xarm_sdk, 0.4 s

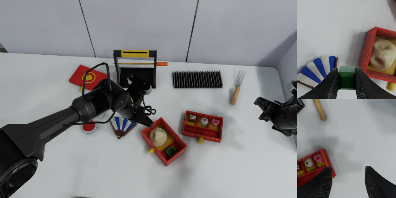R 326 -379 178, 34 3 -94, -54 -81 -22, 40. L 356 17 119, 23 -21 -95, -58 -81 4, 20. Camera 11 -37 827, 50 2 -87, 5 -100 0
right.set_servo_cartesian([326.1, -378.6, 178.4, -167.0, -15.1, -37.0])
right.set_gripper_position(342)
left.set_servo_cartesian([355.6, 17.4, 119.2, 177.5, -18.1, -34.7])
left.set_gripper_position(167)

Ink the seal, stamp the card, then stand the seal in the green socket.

right.set_servo_cartesian([310.7, -434.3, 176.3, -174.3, -24.5, -33.1])
right.set_gripper_position(346)
left.set_servo_cartesian([321.4, -33.1, 132.2, 176.2, -17.5, -39.9])
left.set_gripper_position(0)
